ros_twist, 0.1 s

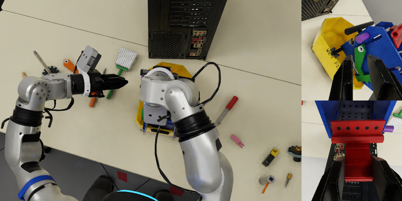R 368 26 262, 52 -1 -85, -12 99 -8, 32. L 354 132 195, 49 -78 -39, -44 -60 66, 18. Camera 81 -28 942, 31 10 -95, 30 -96 0

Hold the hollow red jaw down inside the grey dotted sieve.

right_twist: {linear: {x: 0.001, y: -0.001, z: -0.010}, angular: {x: 0.06, y: 0.02, z: -0.01}}
right_gripper: {position: 0.000}
left_twist: {linear: {x: 0.000, y: 0.000, z: 0.000}, angular: {x: 0.00, y: 0.00, z: 0.00}}
left_gripper: {position: 0.018}
